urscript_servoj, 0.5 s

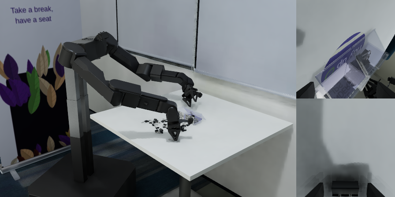R joints -65 19 84 -47 -78 -12 64, 605 -178 18, 14 4 -99, 28 -96 0, 40. L joints 45 -29 -29 49 113 35 -58, 598 263 58, 40 -72 -56, 62 -24 75, 60. Camera 987 -1670 802, -32 88 -34, 94 34 0
servoj([-1.1382, 0.3317, 1.4582, -0.8141, -1.3537, -0.2106, 1.1192]) # right
rq_move(152) # right
servoj([0.7859, -0.5124, -0.4984, 0.8627, 1.9735, 0.6146, -1.0136]) # left
rq_move(102) # left

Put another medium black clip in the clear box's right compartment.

servoj([-1.1359, 0.3221, 1.4601, -0.7911, -1.3544, -0.1987, 1.1194]) # right
rq_move(207) # right
rq_move(101) # left
